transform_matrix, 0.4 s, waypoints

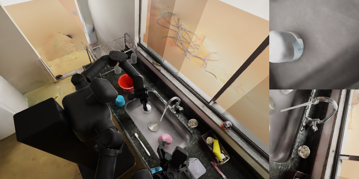R 270 -439 419, 73 32 -60, 38 -92 -3, 95. L 421 -23 82, 21 -15 -97, 57 82 -1, 95. Camera -12 -460 1181, 33 49 -81, 83 -56 0
right matrix: 0.564 0.384 0.731 0.270 0.209 -0.923 0.323 -0.439 0.799 -0.029 -0.601 0.419; gripper: 0.095
left matrix: -0.792 0.574 0.210 0.421 0.553 0.819 -0.153 -0.023 -0.260 -0.005 -0.966 0.082; gripper: 0.095

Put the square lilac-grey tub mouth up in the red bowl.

left matrix: -0.790 0.574 0.217 0.424 0.553 0.819 -0.151 -0.023 -0.264 0.000 -0.964 0.106
